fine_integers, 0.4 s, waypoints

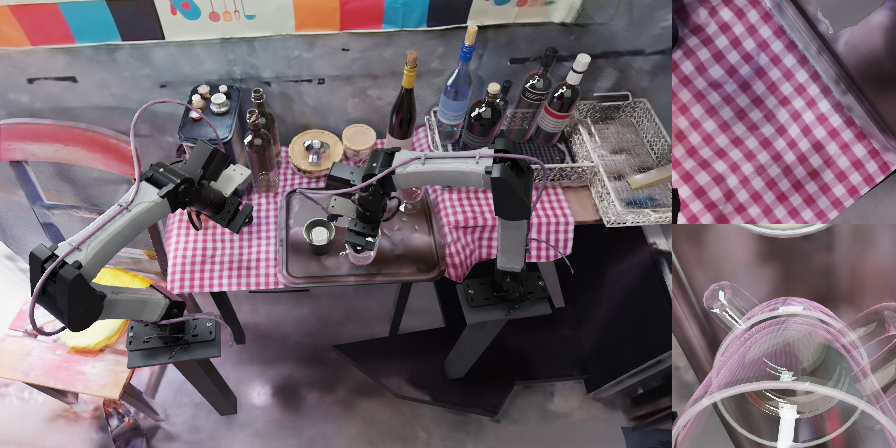R 145 -67 121, 4 8 -100, 92 -40 1, 89. L 197 226 196, 34 -30 -89, -66 -75 0, 89. Camera -446 76 1081, 54 -7 -84, -13 -99 0
14464,-6719,12097,-25865,-16974,-1229,8911,19740,22626,19556,27194,-10194,6498,8932

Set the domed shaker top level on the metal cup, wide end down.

14464,-6719,12297,-25820,-16998,-1163,8955,25156,17865,19556,27768,-8706,7468,8960
